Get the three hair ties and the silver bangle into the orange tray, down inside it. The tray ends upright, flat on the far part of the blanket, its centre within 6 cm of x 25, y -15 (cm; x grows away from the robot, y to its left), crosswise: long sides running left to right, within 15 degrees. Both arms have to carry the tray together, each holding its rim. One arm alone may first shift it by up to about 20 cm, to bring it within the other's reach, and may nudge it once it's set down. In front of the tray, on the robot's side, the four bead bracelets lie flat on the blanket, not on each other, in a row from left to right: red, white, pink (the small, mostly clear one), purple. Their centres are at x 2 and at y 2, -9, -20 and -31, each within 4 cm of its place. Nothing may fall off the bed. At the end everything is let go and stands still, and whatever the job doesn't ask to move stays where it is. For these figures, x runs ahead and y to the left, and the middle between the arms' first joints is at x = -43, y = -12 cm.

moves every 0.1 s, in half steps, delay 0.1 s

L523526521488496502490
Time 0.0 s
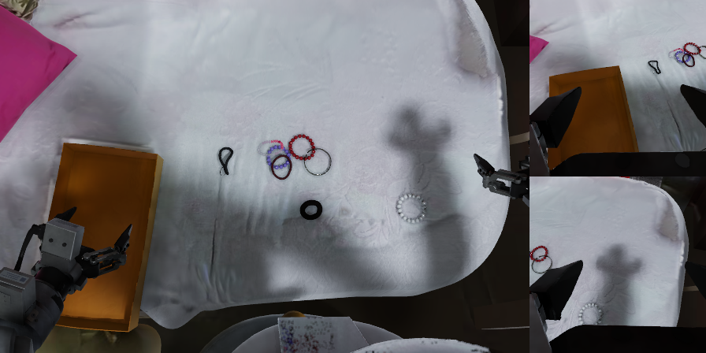C572 R600705326483562577597499523099e628659179 L433705298524559577595501470099e425658153

L547552542477492503490
L573556560475492503481
L574564564471490504487e254438698
L579592559459490509480e262438776
L577612558452488512486e339488808
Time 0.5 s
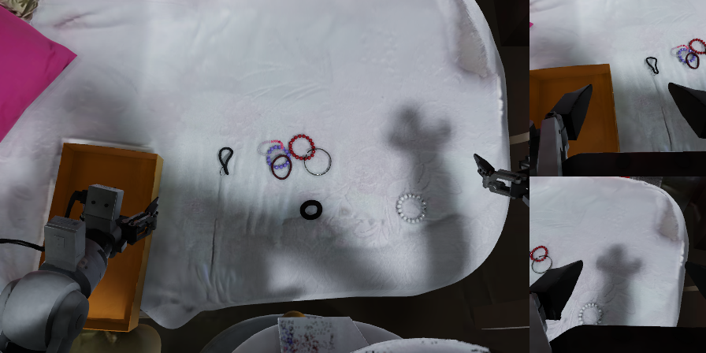C572 R600705326483562577597499523099e628659179 L446715311519570569597496477077e403662176

L565622559447486519480e413518813
L552620563447486523486e473526803
L553614571449486524488e524534783
L558610582451486522494e562536764
L558594584457488519500e584530725
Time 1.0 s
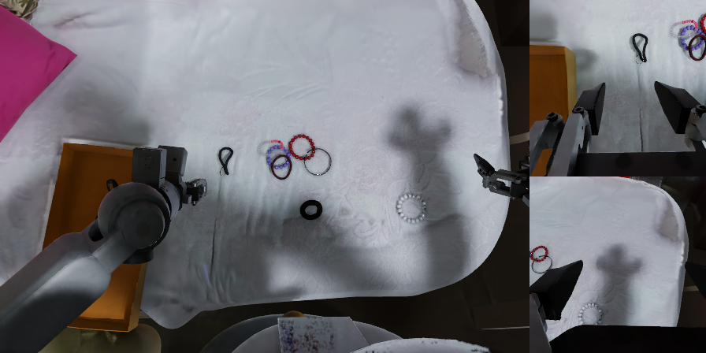C572 R600705326483562577597499523099e628659179 L465737323511590542599493489052e390668229

L548574581468490516500e589518671
L525550558481492510500
L512536532487494506500
L502520514494496503500e514490532
L499506504e500486518
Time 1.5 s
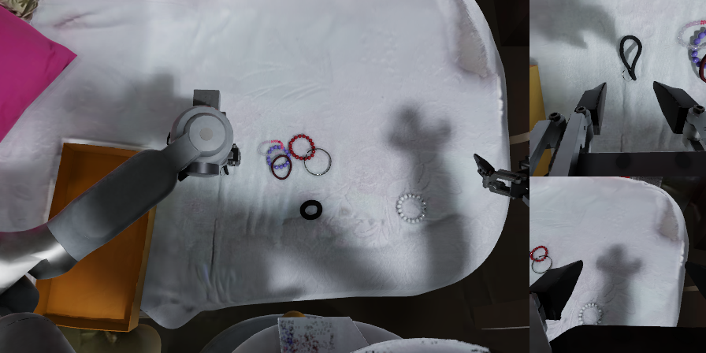C572 R600705326483562577597499523099e628659179 L476751336501598521600500496051e407673263

L494500503
hold
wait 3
L506540519498492500500
L511580540500486500500
L502584531498490502500
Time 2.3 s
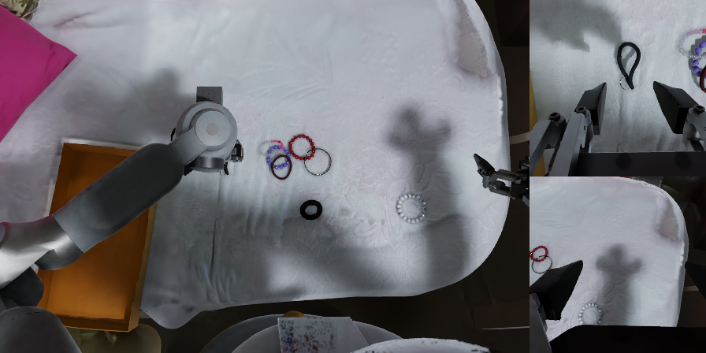C572 R600705326483562577597499523099e628659179 L477756340501598522600499500051e409673266

L491570511e513490526
L491544507e498476528
L489524509
L493510505500500500460
L498504502500500500460e497492506
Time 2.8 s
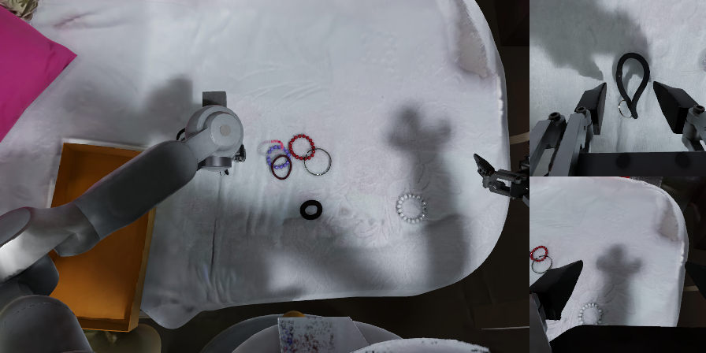C572 R600705326483562577597499523099e628659179 L477769343499598520600500503045e413673271

L500500500502500500461e497492506
L498498502502500500474
L500498500500500500474
L502498500500500500474
L500466500
L498434500
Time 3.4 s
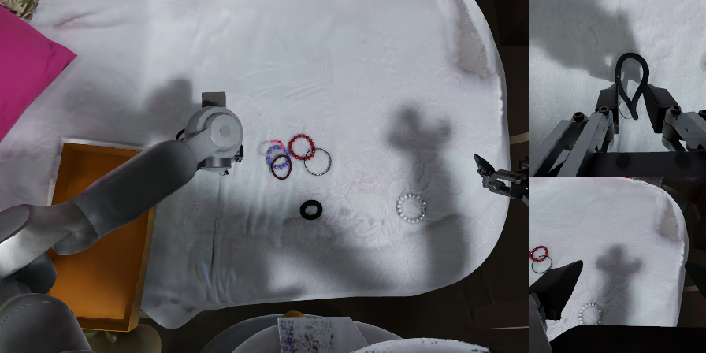C572 R600705326483562577597499523099e628659179 L476768343499598520600500503026e412671271

L486420500
L471426492e449442501
L479458493e463454505
L498484502
L507500493
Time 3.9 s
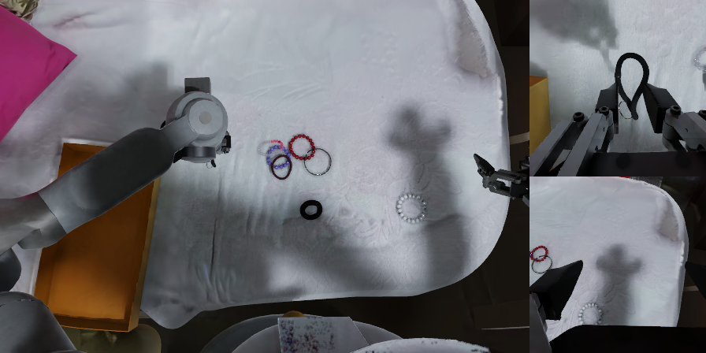C572 R600705326483562577597499523099e628659179 L471754342499598521600501503026e404663272

L502500496
hold
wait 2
L465482475
L430462451
L407452438504500501490
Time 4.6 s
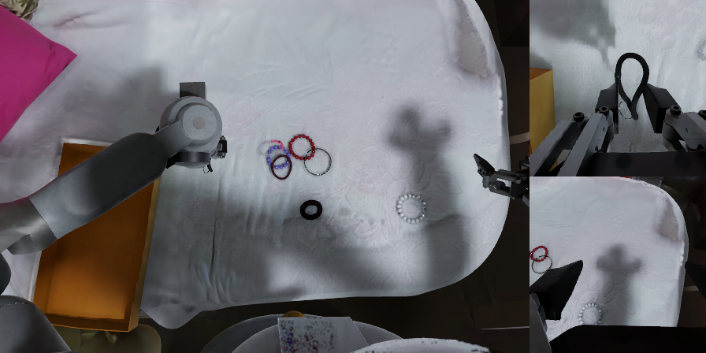C572 R600705326483562577597499523099e628659179 L466752338499598521600501503026e400660268

L410452430506502499490e412424418
L403468423e419416409
L399480422504502501490
L397494420
L400502416502502498490
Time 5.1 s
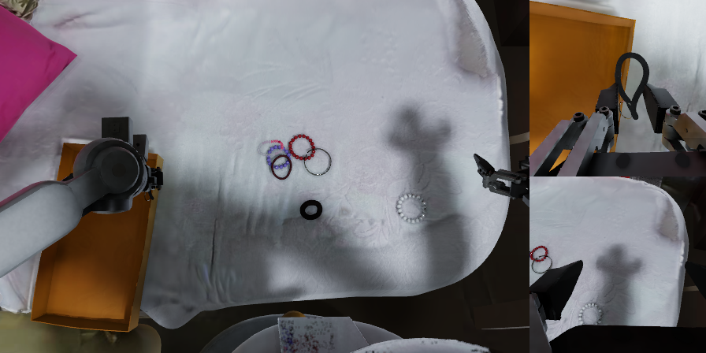C572 R600705326483562577597499523099e628659179 L439744320499597525600501504026e380642246

L412540430
L423578440
L455600460
L472606484
L494580497
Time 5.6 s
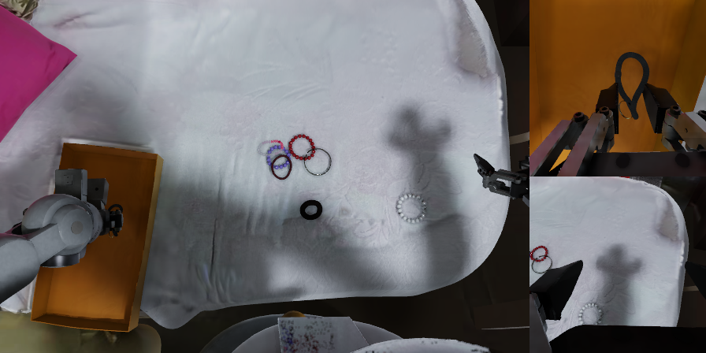C572 R600705326483562577597499523099e628659179 L422759307500597526600499502026e375633233

L488554496
L492526503502500502518
L496512498500500502518
L496504498500500500515
L498502500500500500505
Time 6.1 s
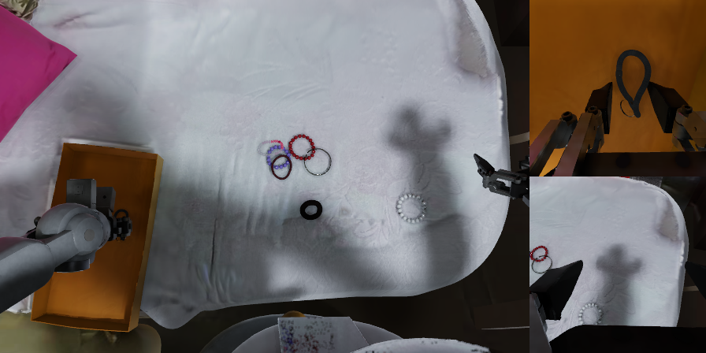C572 R600705326483562577597499523099e628659179 L421769307500597526600500502040e376639236

L496502499
hold
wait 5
L500456500
L500412500
L526384517504506499500
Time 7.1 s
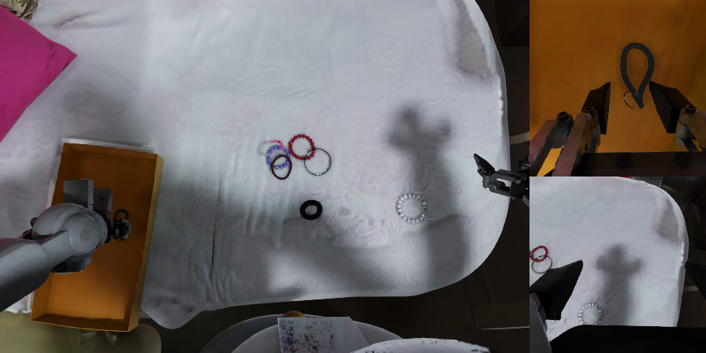C572 R600705326483562577597499523099e628659179 L419764305499597524600501503043e376637235

L552382521502512498500
L591416530500532498500
L616450541502548498500
L628480539500552498492
L624492542500554500492
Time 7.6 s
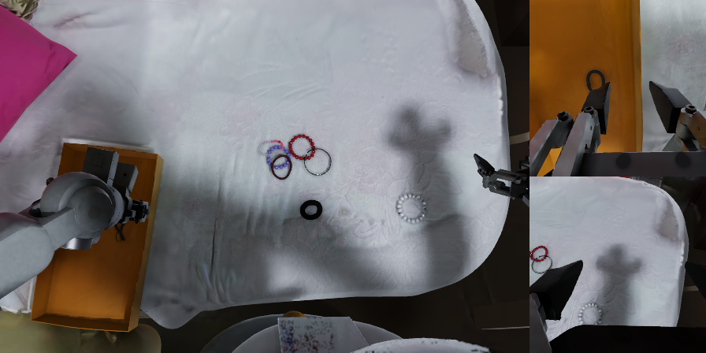C572 R600705326483562577597499523099e628659179 L438745311505597523597501477042e376633239

L620504540500554500488
L611508543500554502492
L610514540499552504491e572462644
L607516542501552504494
L607518542500552502500
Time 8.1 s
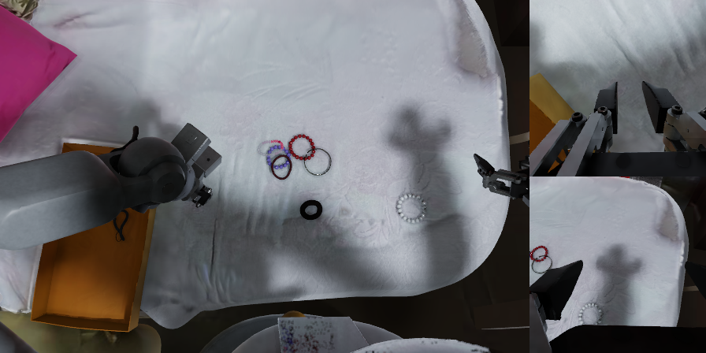C572 R600705326483562577597499523099e628659179 L471747320515597517574500432027e391630273

L608520540498550502500e607476611
L597518543499546504500e609476595
L589516544502544502500
L564512533502530502500
L541506526502518502500
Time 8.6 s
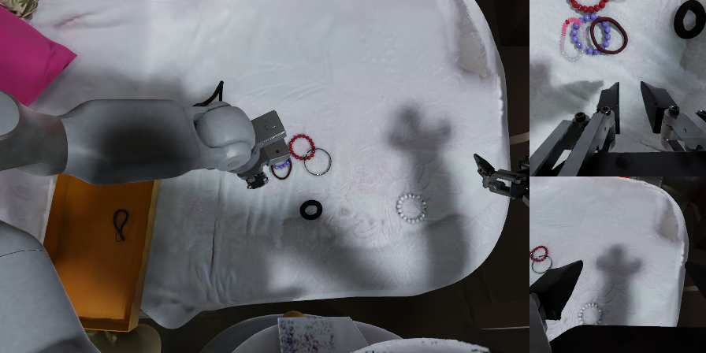C572 R600705326483562577597499523099e628659179 L498752328520598508537500407025e415626297

L516502514500508500500e538474521
L503498508e521476513
L493498507
hold
L502498502
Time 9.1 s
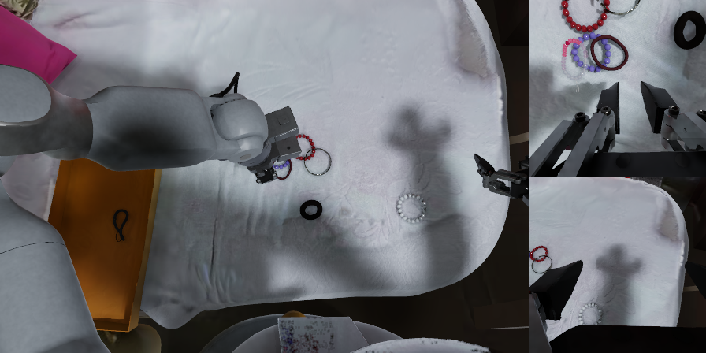C572 R600705326483562577597499523099e628659179 L502753330520598507532500405025e423624301

L502498502
L502498502
L502498502
L502496502
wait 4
L523536507500492500500
L544574516500484500500
L535578509498490500500
L515560512e551522515
L504538513e542498516
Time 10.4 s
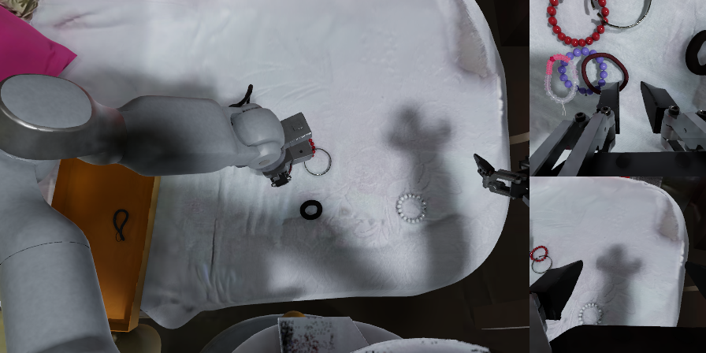C572 R600705326483562577597499523099e628659179 L509765332520598507538499408025e430632303

L497524508
L495510507502500502475
L500504502502500500475
L501504496500500500486
L499504496
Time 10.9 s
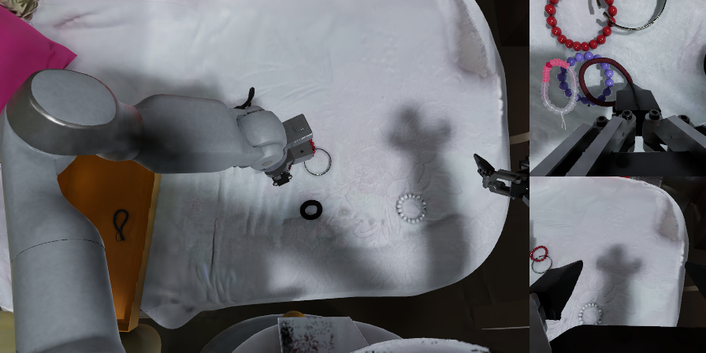C572 R600705326483562577597499523099e628659179 L509769333519598509539500408002e435632305

L499502496
L499502496
L498470498
L496436498
L484422500e480424501
L469428492e476418497
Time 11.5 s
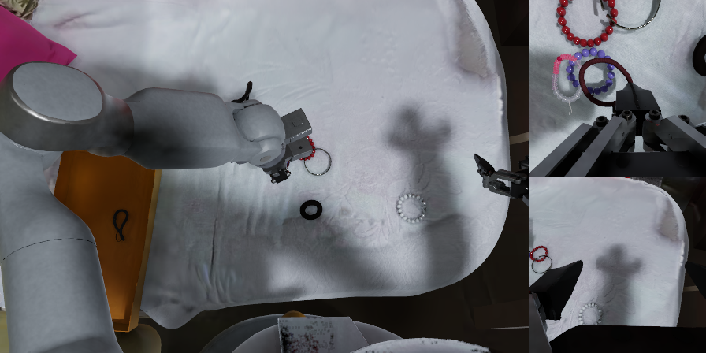C572 R600705326483562577597499523099e628659179 L508761333519598508539500408002e433627305

L471464490
L493490491
L503502490
L501502496
hold
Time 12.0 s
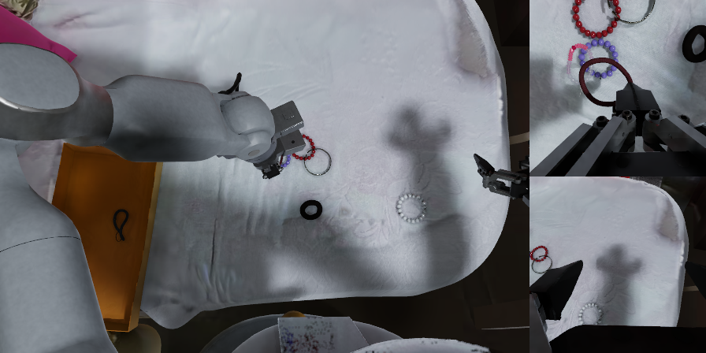C572 R600705326483562577597499523099e628659179 L504754333519598508539500408002e428617303

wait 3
L457492486500484500499
L416484477500468500499
L391478468500458498499
L388476461502456498499e403470441
L385476457502456498499e408468434
L386472459500456498499
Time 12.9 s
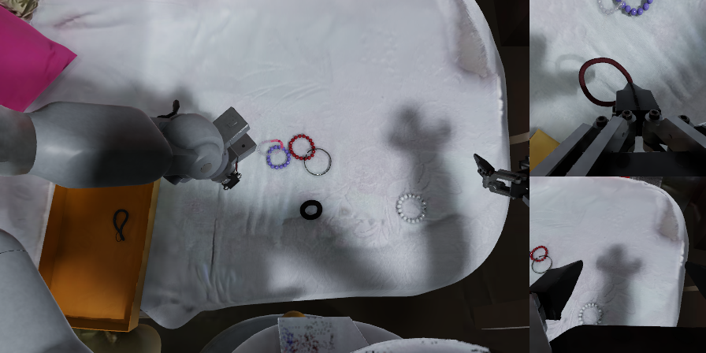C572 R600705326483562577597499523099e628659179 L479750327516597516567501426001e408614292

L384476461500454498500
L386478465502454498500
L384484461500454498500
L384486465500454498500
L381492466502454498500
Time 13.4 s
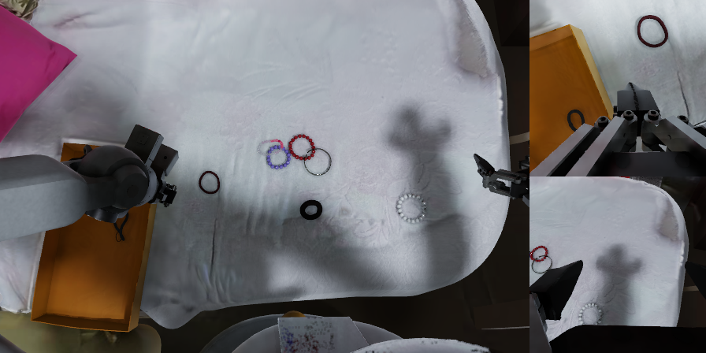C572 R600705326483562577597499523099e628659179 L447745318509597522592501462000e386611267

L381496468502454498500e444522372
L380504464502458498500e454528371
L381508468502462498500
L398546475500478500500
L417582483500494502500
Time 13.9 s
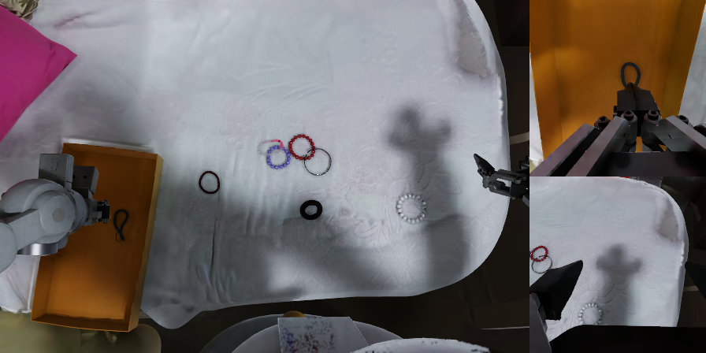C572 R600705326483562577597499523099e628659179 L417747309502597526600499497000e374615239

L449598485
L473598492e516534563
L490572497e513536542
L488548496
L496520503502498500519
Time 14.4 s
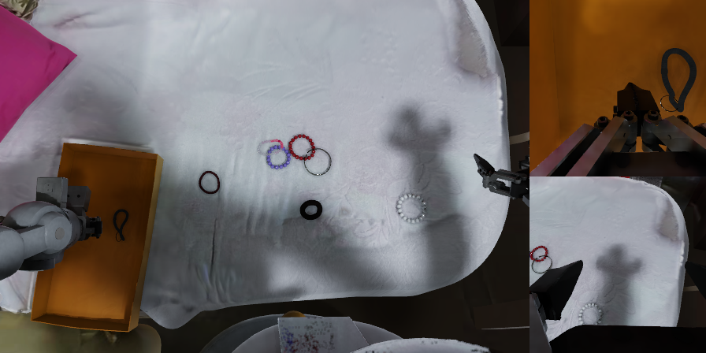C572 R600705326483562577597499523099e628659179 L409768307500597525600500499000e377621248

L498508504502498500519
L498502502500500500515
hold
hold
hold
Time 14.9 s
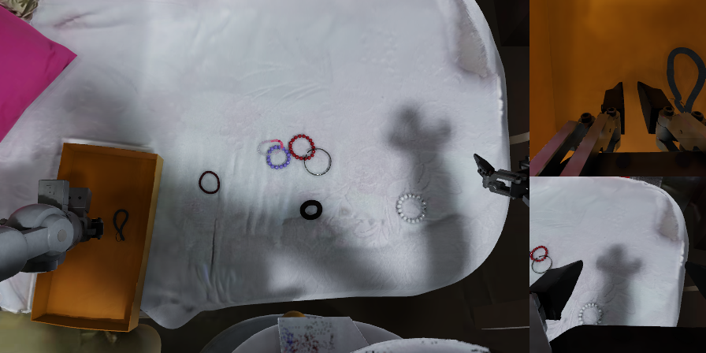C572 R600705326483562577597499523099e628659179 L409770307500597526600500499018e377621248

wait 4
L500456502
L500414502
L529392512
L554386517
L593420528501504496500
L618458536498504498500
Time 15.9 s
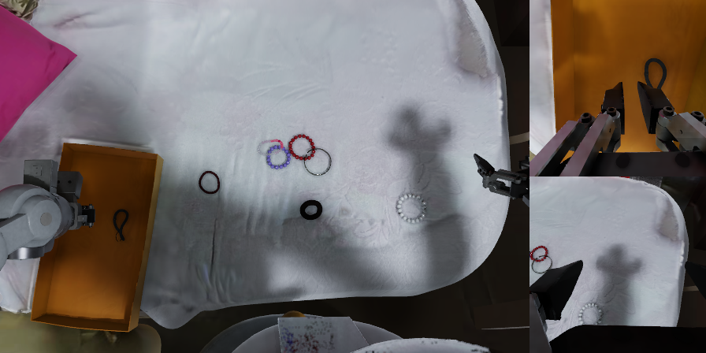C572 R600705326483562577597499523099e628659179 L413748309499597525600501500018e374617237

L628482537496504499505e526516598
L625494534496504499505e533528599
L625510530
L621516534498504500500
L603530530
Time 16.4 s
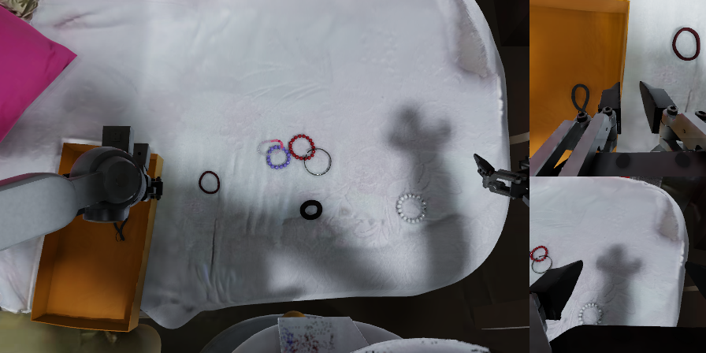C572 R600705326483562577597499523099e628659179 L445745319500597523600500498023e382621262

L589540528496500499500e557550576
L560538516e542548548
L539530513
L516518504
L504506501
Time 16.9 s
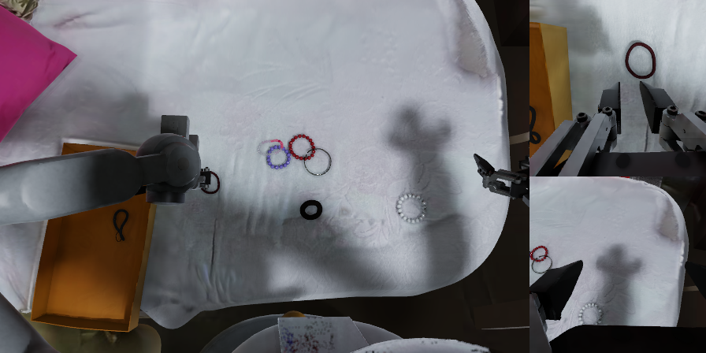C572 R600705326483562577597499523099e628659179 L463752325501598521600500497023e394630278

hold
hold
L501502496
L501502496
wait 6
L498532514500502500500
L498564528
L490572527
L487566521
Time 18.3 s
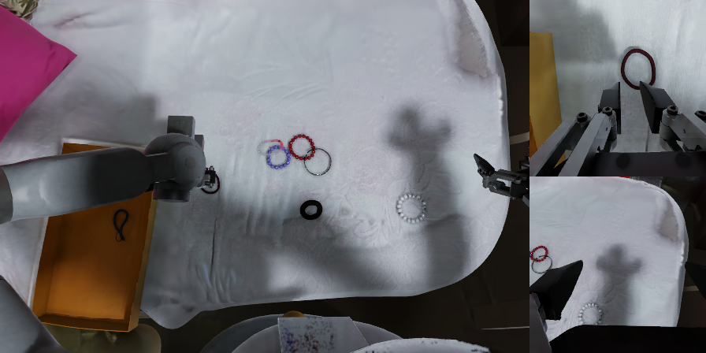C572 R600705326483562577597499523099e628659179 L464760328502598521600499496023e398634281

L490548515e512536502
L491536509e506530497
L495522507
L497514506
L498508504500502500477
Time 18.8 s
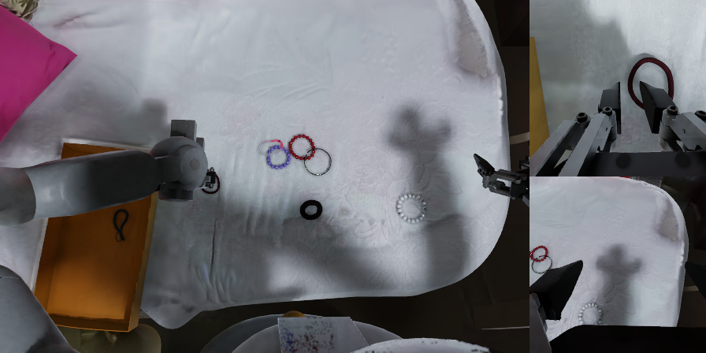C572 R600705326483562577597499523099e628659179 L463770331501598521600500496023e401640282

L496508499500502500477
L497506496498500500487
L497504496
L497504496
L497504496
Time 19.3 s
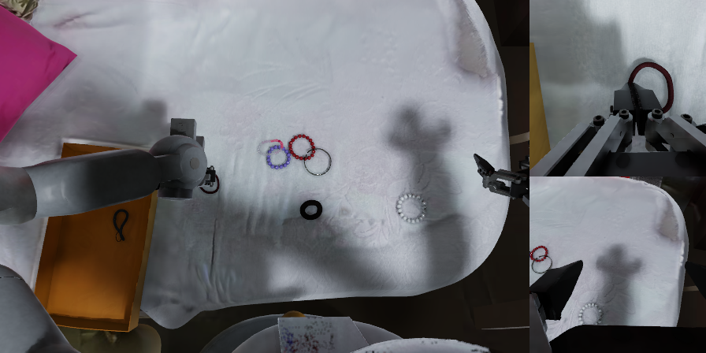C572 R600705326483562577597499523099e628659179 L463770332501598521600499496005e401640282

L497470496
L495438495
L482422500
L470426496e453470458
L478458495e470488468
L502486500
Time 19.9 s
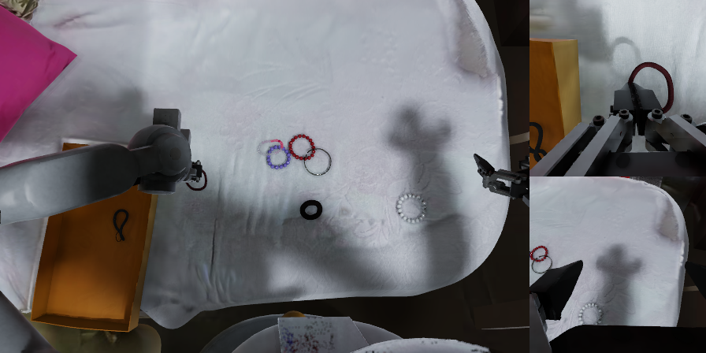C572 R600705326483562577597499523099e628659179 L457757330501598520600500497005e394634277

L506498499
hold
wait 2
L476464499502500500496
L450428498504500501496
L417424501506498501496
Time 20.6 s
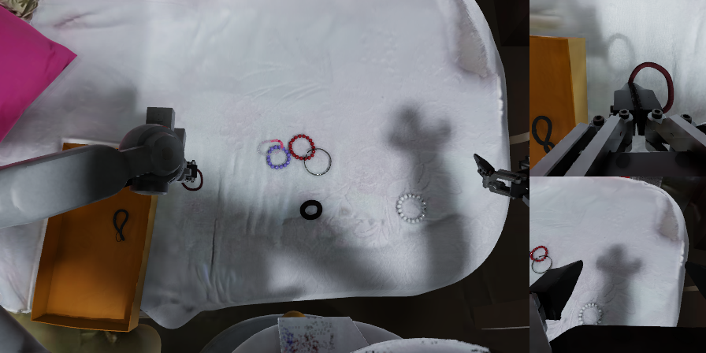C572 R600705326483562577597499523099e628659179 L454752329501598520600500496005e390631272

L404438498506498499496
L386472493
L380498490504496501496
L394548490504494501496e481508447
L416586493
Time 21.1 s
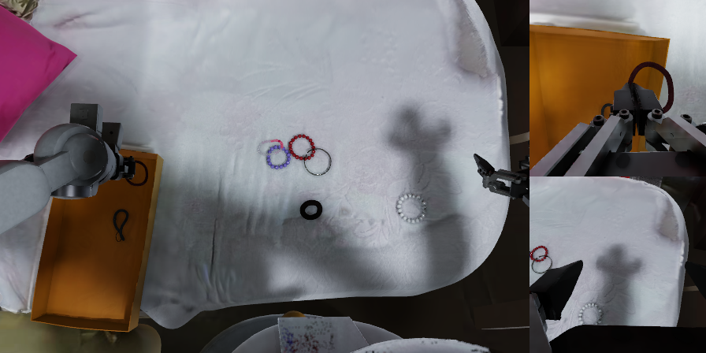C572 R600705326483562577597499523099e628659179 L427744328501597526600500498005e378624253

L453600492
L474596499
L492572497
L489550494
L492524501500498502518
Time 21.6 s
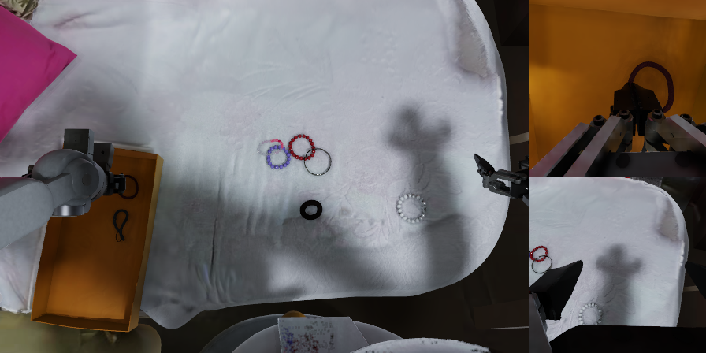C572 R600705326483562577597499523099e628659179 L420764327501597526600499499005e380630256

L494510499500500502518
L494504499500500500514
L496504498
L496502498
L496502498
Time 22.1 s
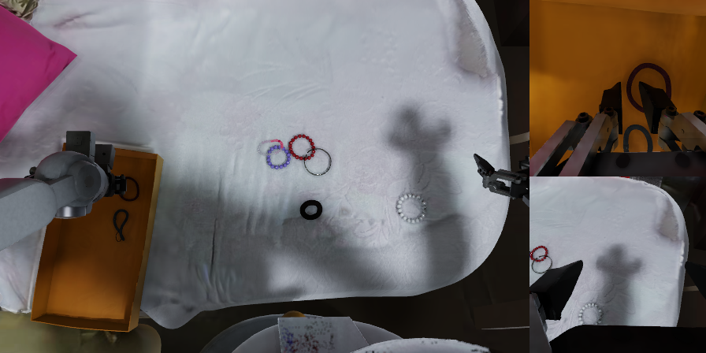C572 R600705326483562577597499523099e628659179 L419766327501597526600500499021e381631257

L496502499
L494502499
L494502497
L496502498
L496502498
hold
L496502498
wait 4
L500456500
L500412500
L531386510
L559382512
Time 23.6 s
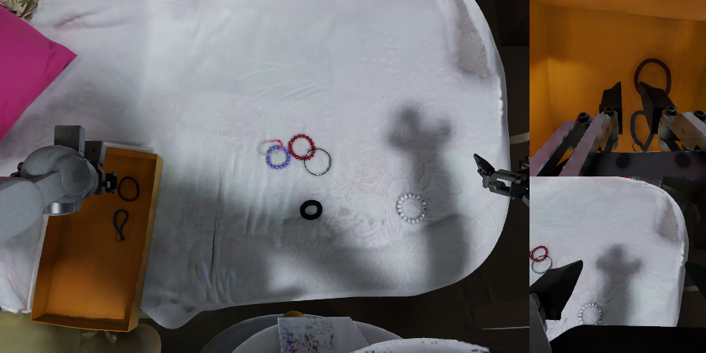C572 R600705326483562577597499523099e628659179 L417756326499597525600501500021e379627253

L600418509502508498500
L624454510502512498500
L641482502498516498500
L634492507500516500500e539534574
L634502507498518500500e547542577
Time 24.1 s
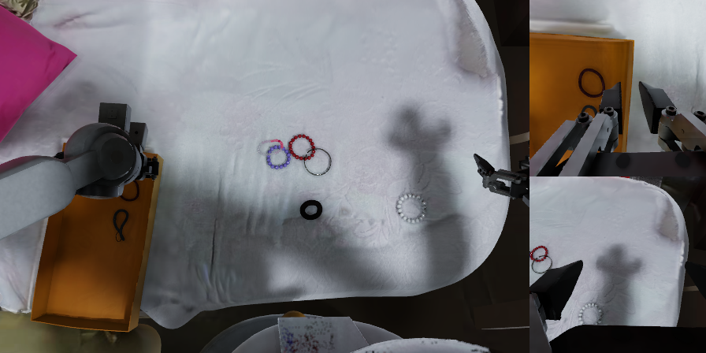C572 R600705326483562577597499523099e628659179 L444742328501597525600501493021e382626261

L635508501496516498500
L628510507498514500500
L626514508500514500500
L626516506500516500500
L624518506498514500500
